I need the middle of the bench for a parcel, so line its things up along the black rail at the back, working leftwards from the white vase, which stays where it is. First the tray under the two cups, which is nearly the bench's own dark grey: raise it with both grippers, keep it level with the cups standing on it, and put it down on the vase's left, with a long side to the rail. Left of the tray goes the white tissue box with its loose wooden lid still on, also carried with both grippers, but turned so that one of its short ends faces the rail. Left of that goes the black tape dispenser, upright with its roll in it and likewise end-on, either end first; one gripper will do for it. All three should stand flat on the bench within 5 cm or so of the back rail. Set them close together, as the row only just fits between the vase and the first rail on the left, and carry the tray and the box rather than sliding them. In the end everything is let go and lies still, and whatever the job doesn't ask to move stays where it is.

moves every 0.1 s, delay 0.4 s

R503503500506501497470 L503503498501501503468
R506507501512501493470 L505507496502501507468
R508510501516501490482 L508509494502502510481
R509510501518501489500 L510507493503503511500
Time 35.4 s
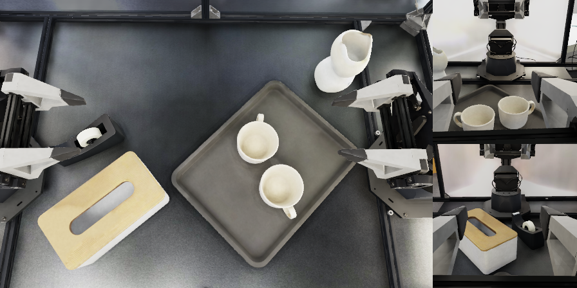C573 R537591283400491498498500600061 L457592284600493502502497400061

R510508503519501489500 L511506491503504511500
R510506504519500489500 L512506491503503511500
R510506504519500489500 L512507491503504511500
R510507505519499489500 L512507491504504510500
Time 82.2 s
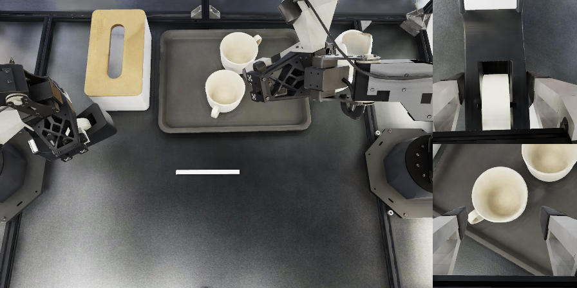C573 R520624324455574550585517551060 L428652299499600500451500587051

L476487530500477501490
L477495533500476500490
L478499535500475500490
L481504536500476500490
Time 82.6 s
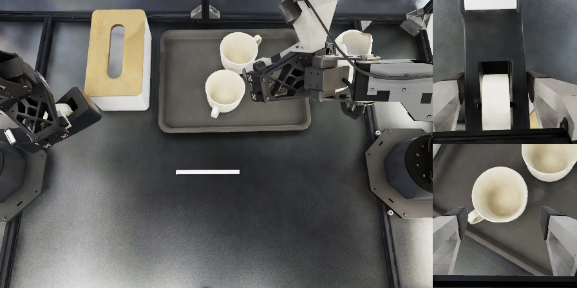C573 R520624324455574550585517551060 L423640302499600499441500581051

L484508537500477501490
L487511538499478501490
L489513539499478501490
L492515539500479501490
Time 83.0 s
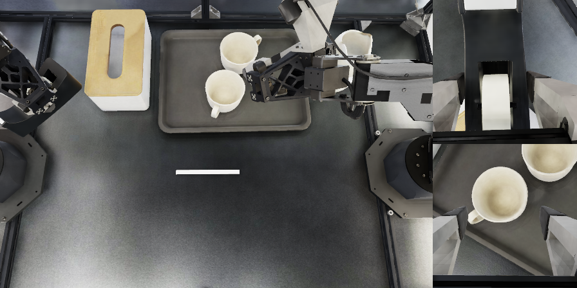C573 R520624324455574550585517551060 L415638313499600499420500560051

L494516539500480500490
L496519538500482500490
L497520538500484500490
L500521537500486500490
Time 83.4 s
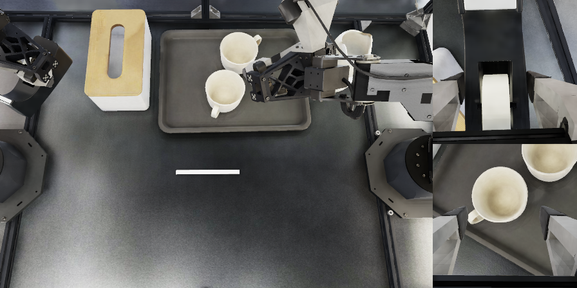C573 R520624324455574550585517551060 L411642326499600498407500537051

L501521537500487500490
L503522536500488500490
L503524535500490500490
L502516523500493500490
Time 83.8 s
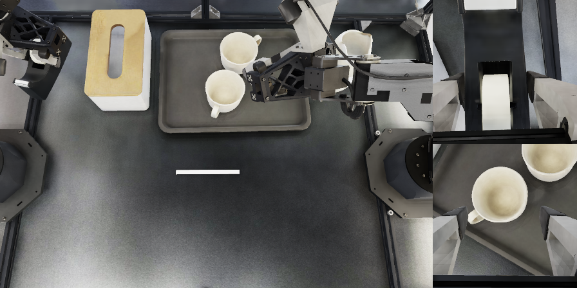C573 R520624324455574550585517551060 L409648339499600499401500517051

L502516518500495500490
L503517516500496500490
L503518516500496500490
L501512511
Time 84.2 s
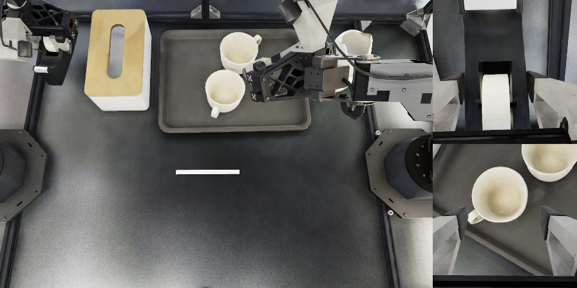C573 R520624324455574550585517551060 L410656350500600498400500505051

L500511506
L500512503
L500512502
L500510500
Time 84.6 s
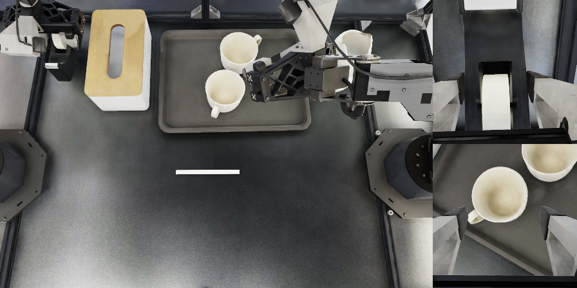C573 R520624324455574550585517551060 L411661356499600498400499501051

L499509499
L499510498
L498511497
L498511496
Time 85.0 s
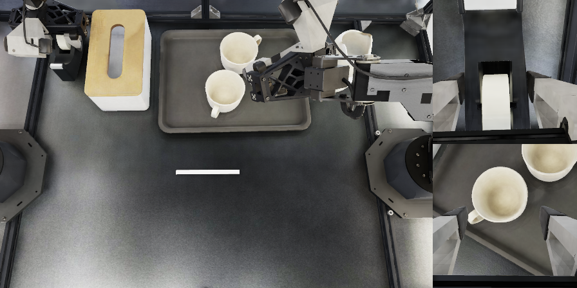C573 R520624324455574550585517551060 L412665357500600499400500501051

L497508495
L497505494
L498504495
L498504495
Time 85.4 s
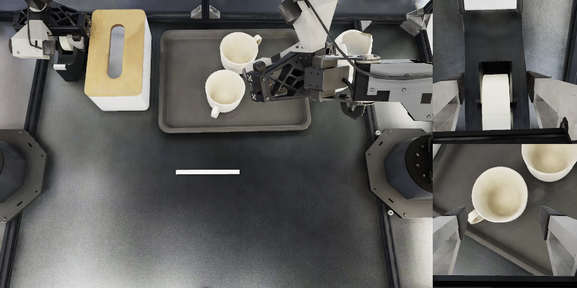C573 R520624324455574550585517551060 L412667358500600499400500501051

L498503495
L498503495
L498502496
L499501498
L499501498
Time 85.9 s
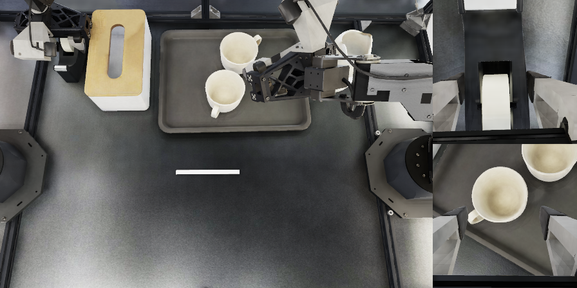C573 R520624324455574550585517551060 L412668358500600499400500500051

hold
L499501498
hold
hold
hold
